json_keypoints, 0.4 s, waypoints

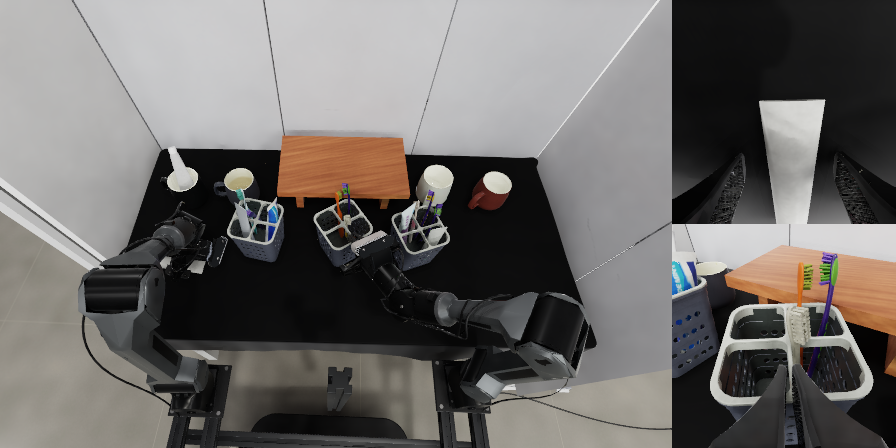R 293 -53 142, 83 44 -33, 47 -88 -1, 3. L 288 386 15, 4 35 -94, -99 11 0, 64. Camera -95 10 883, 50 -2 -87, -1 -100 2
{"right": {"points": [192.9, -106.0, 181.2, 287.7, -42.9, 141.7, 298.3, -63.0, 141.5]}, "left": {"points": [282.9, 344.0, 127.4, 246.1, 390.7, 15.1, 329.1, 381.3, 15.0]}}

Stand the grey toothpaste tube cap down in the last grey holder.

{"right": {"points": [193.5, -106.3, 176.1, 288.2, -44.8, 133.8, 298.7, -65.0, 133.9]}, "left": {"points": [283.2, 344.0, 123.6, 265.6, 387.7, 11.2, 308.1, 383.2, 10.9]}}
